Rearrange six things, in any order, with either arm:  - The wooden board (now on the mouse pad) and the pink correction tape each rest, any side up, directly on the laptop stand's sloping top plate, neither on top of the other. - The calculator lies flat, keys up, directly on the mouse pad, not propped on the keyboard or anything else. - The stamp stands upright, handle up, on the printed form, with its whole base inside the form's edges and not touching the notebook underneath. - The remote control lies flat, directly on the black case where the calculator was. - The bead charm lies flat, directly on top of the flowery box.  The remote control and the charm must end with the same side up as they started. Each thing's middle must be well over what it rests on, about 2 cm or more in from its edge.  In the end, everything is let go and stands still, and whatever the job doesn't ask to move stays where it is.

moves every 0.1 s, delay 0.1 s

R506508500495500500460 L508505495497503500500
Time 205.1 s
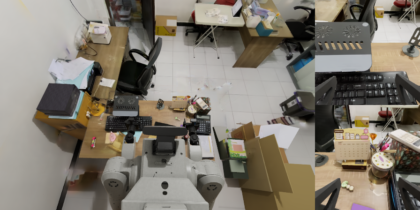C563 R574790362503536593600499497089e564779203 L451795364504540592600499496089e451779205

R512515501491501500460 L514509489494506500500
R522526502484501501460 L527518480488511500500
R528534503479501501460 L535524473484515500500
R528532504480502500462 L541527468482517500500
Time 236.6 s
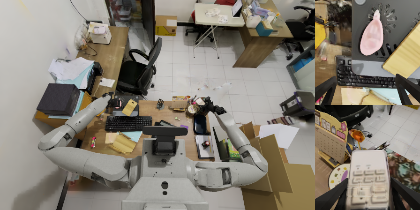C563 R606795403455560566583501555064e652738263 L405786390499598521600499507089e355705286

R501475501e504494498
R502490501e500501498
R499503498
R496510495
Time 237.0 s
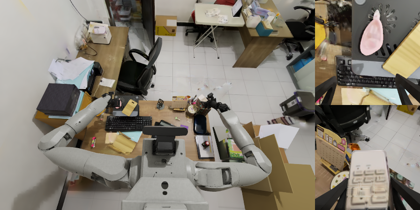C563 R608783405456558568584499555064e654735262 L405786390499598521600499507089e355705286

R497506497
hold
hold
hold
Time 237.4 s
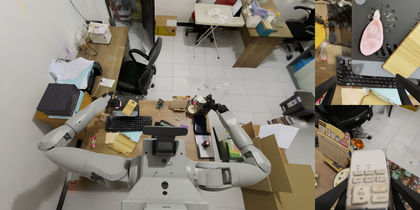C563 R607787403456560567583500555064e654736262 L405786390499598521600499507089e355705286

hold
hold
R501498493500502500490
R501496486500504500490
R499498478499505500490
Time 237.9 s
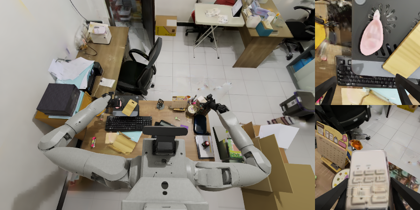C563 R607785403458559569585500553064e654735261 L405786390499598521600499507089e355705286

R500500475499505500490
R501501474499506500490
R501502474499506500490
R499503473499506500490
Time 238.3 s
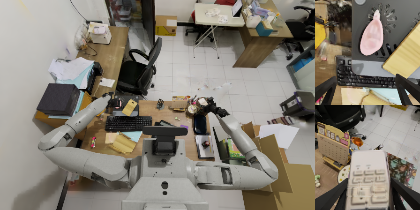C563 R608783395464559572589499545064e658729253 L405786390499598521600499507089e355705286

R499503474499505500490
R499505475498505500490
R500505476498505500490e505487484
R500504477499505500490e504490484
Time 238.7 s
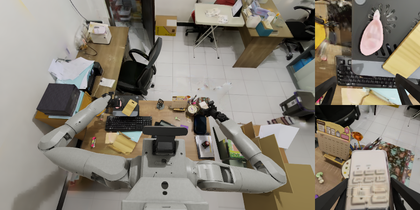C563 R608783386471559575593499537064e661722247 L405786390499598521600499507089e355705286

R499506476499506500490
R498510475498506500490
R497510475498505501490
R498508478499505501490
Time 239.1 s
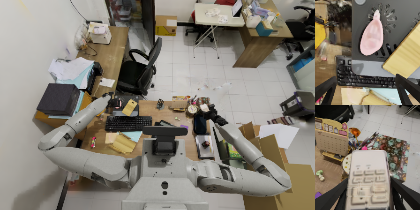C563 R609784379478559577596499529064e662719242 L405786390499598521600499507089e355705286

R499509478499506500490
R498514478499508501490
R497518478499509502490
R498526480499511502490
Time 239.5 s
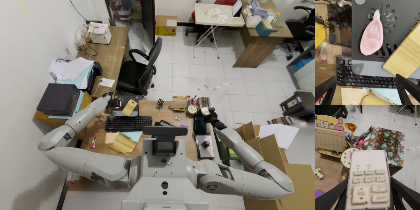C563 R609786373486559580598497519064e661719236 L405786390499598521600499507089e355705286

R498532482499513501490
R498534490500513501490e477543484
R498530500502512502490e473548487
R500530505502513501490
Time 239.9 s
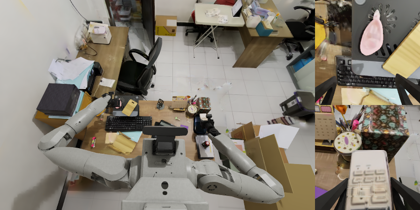C563 R608800365499561579600499503064e655732230 L405786390499598521600499507089e355705286

R501534504501513501490
R499536504501512501490
R499539504501512501490
R498532505502507501490
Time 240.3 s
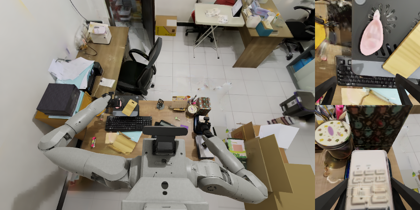C563 R609815365513561579599498485064e644748227 L405786390499598521600499507089e355705286

R498525504e481521499
R501517503e489512499
R501511504
R498504504
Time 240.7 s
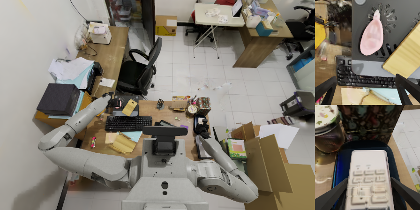C563 R610827365517560578598498481064e637756227 L405786390499598521600499507089e355705286

R499500503
R499499501500500500521
R498499501500500500521
R499500501500500500519
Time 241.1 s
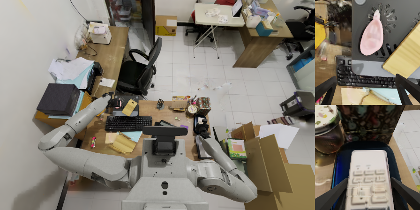C563 R610827366517560578598498480072e636756227 L405786390499598521600499507089e355705286

hold
hold
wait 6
R499490498
R499479497
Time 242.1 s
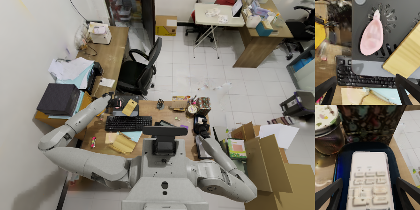C563 R609826366517559579598498480083e637756228 L405786390499598521600499507089e355705286

R486474496498492500500
R478476495495486498500
R468487501493480497500
R461496508493477497500
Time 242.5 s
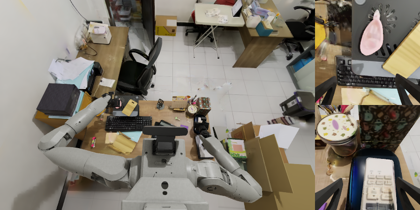C563 R602817365507562578600497493083e641752229 L405786390499598521600499507089e355705286

R461498514494477496469e505499529
R468495518495479496469e502503530
R470497517495481497482
R472498516496482497500
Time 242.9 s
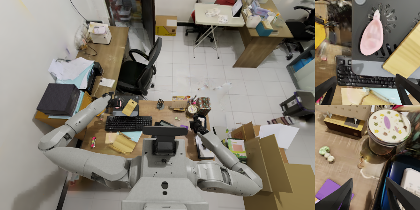C563 R584818369484570569596496526050e644751239 L405786390499598521600499507089e355705286

R474499515496482496500
R475499515496483496500
R476499515496484497500
R476500516496484497500
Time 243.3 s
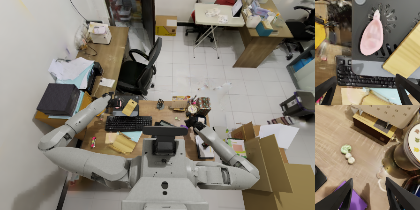C563 R572820372470576557586496551051e643752251 L405786390499598521600499507089e355705286

R475502516497485497500
R472503515497485498500
R473504514496485498500
R476503515496485498500
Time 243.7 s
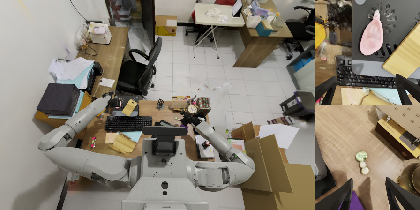C563 R560823375461581543571497570051e641753264 L405786390499598521600499507089e355705286

R480503515497486498500
R482502515498488498500
R490500511499494499500
R497497507
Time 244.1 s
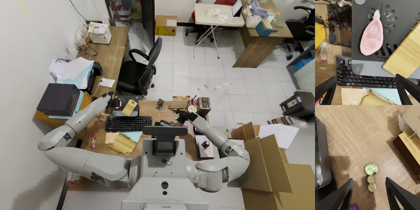C563 R552826379456584531557500582051e638754275 L405786390499598521600499507089e355705286

hold
R502501499
R502501499
R502501498
R502501499
R502501499
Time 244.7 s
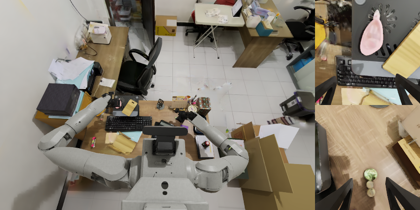C563 R551825380455584531556500583051e637754277 L405786390499598521600499507089e355705286

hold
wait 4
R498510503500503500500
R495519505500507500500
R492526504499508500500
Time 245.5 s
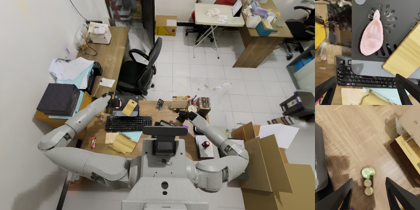C563 R553827382457584533559498581051e636755277 L405786390499598521600499507089e355705286

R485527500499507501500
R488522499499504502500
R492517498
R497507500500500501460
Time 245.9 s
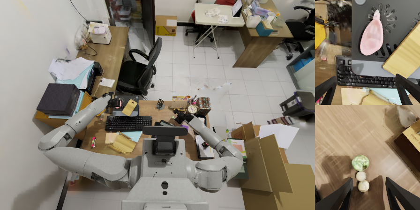C563 R550837382460584535565499576051e630761275 L405786390499598521600499507089e355705286

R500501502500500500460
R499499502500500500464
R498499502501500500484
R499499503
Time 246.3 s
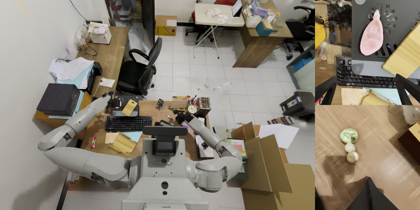C563 R550838381459584535565501576000e629761275 L405786390499598521600499507089e355705286

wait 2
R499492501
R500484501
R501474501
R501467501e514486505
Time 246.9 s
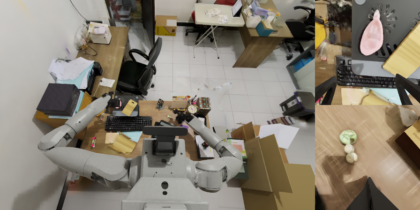C563 R550835382460584535566500575000e630761276 L405786390499598521600499507089e355705286

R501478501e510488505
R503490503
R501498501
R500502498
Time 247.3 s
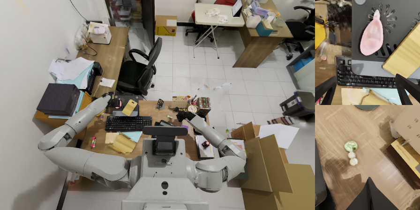C563 R550826383459584537566499576000e633757277 L405786390499598521600499507089e355705286

R500502498
R500501499
R491501500499498500540
R481502502499495500540
R466500506500491500540
R457495511502489501522
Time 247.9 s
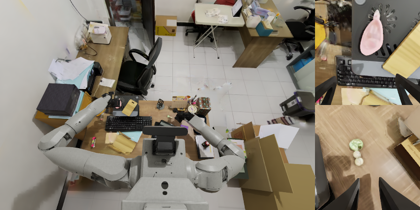C563 R546829381459585532562500578036e632758279 L405786390499598521600499507089e355705286

R459500514502491501509
R465507515502494501500
R477515511501497501500
R486516507
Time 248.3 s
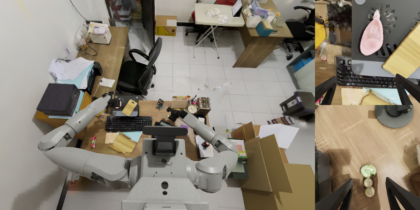C563 R532832385455585529553500585051e624761288 L405786390499598521600499507089e355705286

R494515504e493502507
R498512503e497499506
R500503505501500500460
R501500505501500500460
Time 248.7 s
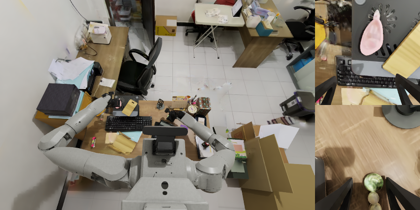C563 R529838386454584527552501585044e621762290 L405786390499598521600499507089e355705286

R501500503501500500463
R501500503501500500473
R501500502501500499473
R501500502501500499473
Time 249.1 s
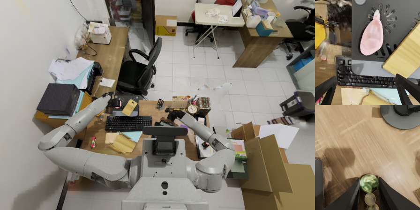C563 R529838386454584528552501585028e621762290 L405786390499598521600499507089e355705286

R500492502
R500484501
R500473501
R500465502
R501475503
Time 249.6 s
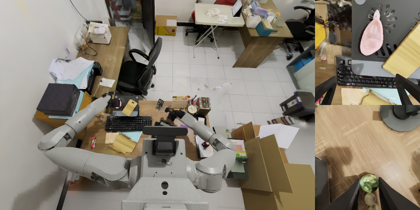C563 R529833386455585528552500585028e622761290 L405786390499598521600499507089e355705286

R501489503
R499498499
R499500497
R499499497
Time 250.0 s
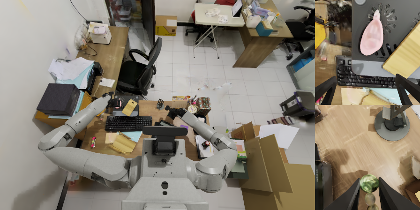C563 R529827388455584530552498585028e624759291 L405786390499598521600499507089e355705286

R499500497
hold
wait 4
R505491497
R510482495
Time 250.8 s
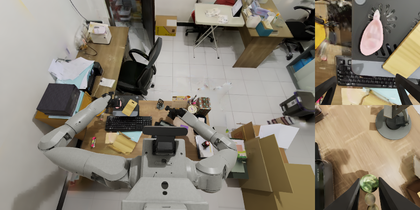C563 R530827387455584529552499585028e625759290 L405786390499598521600499507089e355705286

R523468493
R534458493
R546456497
R554460501
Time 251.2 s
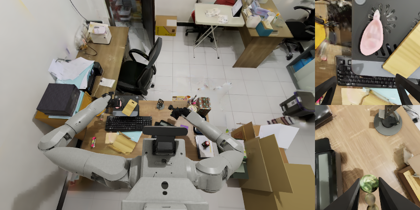C563 R538814383453584528552500585028e633752287 L405786390499598521600499507089e355705286

R558465506
R560467511e535457491
R562468516e531458492
R563467519
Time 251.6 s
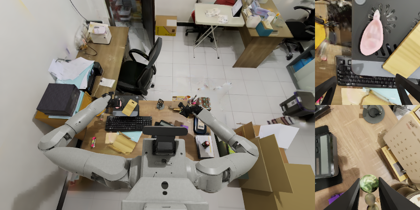C563 R559802383454584527552501586028e647738282 L405786390499598521600499507089e355705286

R563471521
R562474522
R561478527
R559480532
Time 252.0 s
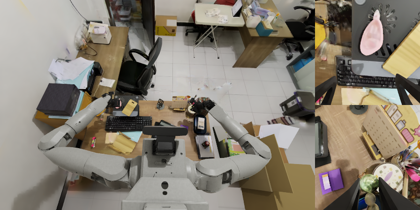C563 R583792389453584526552502586028e654726279 L405786390499598521600499507089e355705286

R556486540
R552490544
R540498541
R527505533
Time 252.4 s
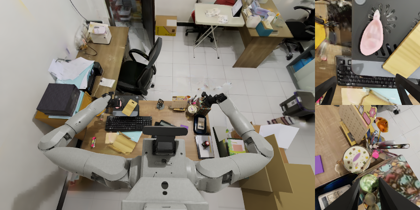C563 R607787403455585528553500585028e655723282 L405786390499598521600499507089e355705286

R511514518
R499520507e490515506
R495518502e492514503
R494519499
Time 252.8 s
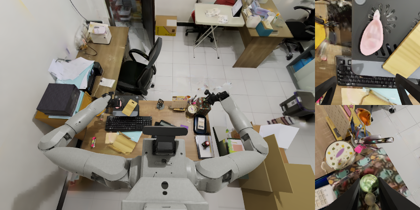C563 R613792409455584529553499585028e652726287 L405786390499598521600499507089e355705286

R497511499
R499504501
R499500502501500500521
R499499503501500500521
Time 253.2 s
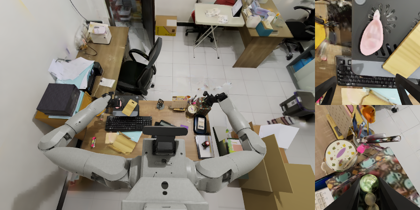C563 R612796408454584528553501585029e651728287 L405786390499598521600499507089e355705286

R498499502501499500519
R498500501
R499500502
hold
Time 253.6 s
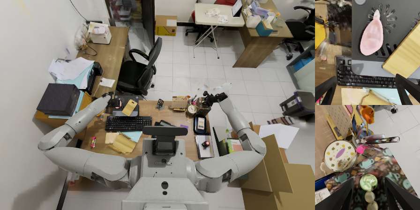C563 R612796408454584529553500585048e651728287 L405786390499598521600499507089e355705286

hold
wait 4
R500491500
R500483500
R504471494500501500540
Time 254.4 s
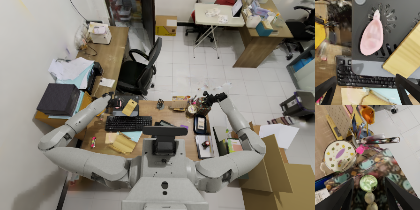C563 R611796408454584528552500585048e651728287 L405786390499598521600499507089e355705286

R508460488500501500540
R508462476500501500527
R505468468500501499508
R501481469
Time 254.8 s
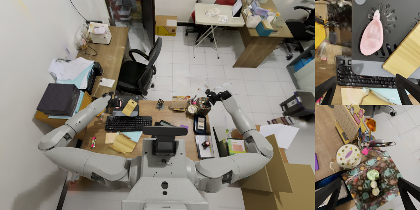C563 R612781404454583530553499585088e656721282 L405786390499598521600499507089e355705286

R501492475
R500498487
R501501494
R501501497
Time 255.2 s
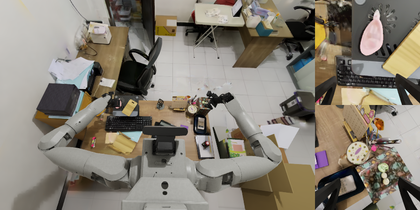C563 R611777396454584529552499585089e660716276 L405786390499598521600499507089e355705286

R501501498
R501501498
hold
hold
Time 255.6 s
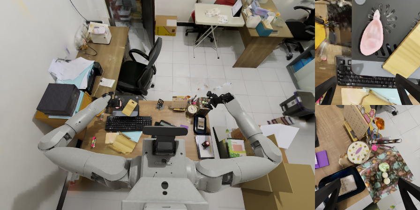C563 R611777396454584529553500585089e660716275 L405786390499598521600499507089e355705286

hold
hold
hold
hold
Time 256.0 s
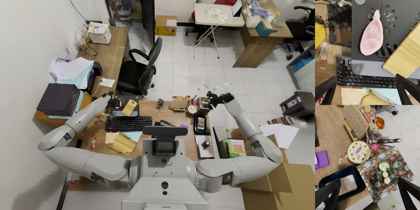C563 R612777396454584529553500585089e660715275 L405786390499598521600499507089e355705286

hold
hold
hold
hold
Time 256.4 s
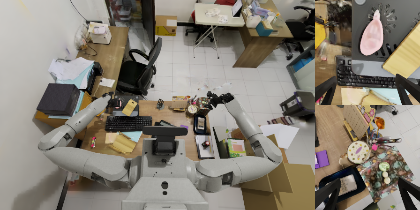C563 R612777396454584529553500585089e660716275 L405786390499598521600499507089e355705286

hold
hold
hold
hold
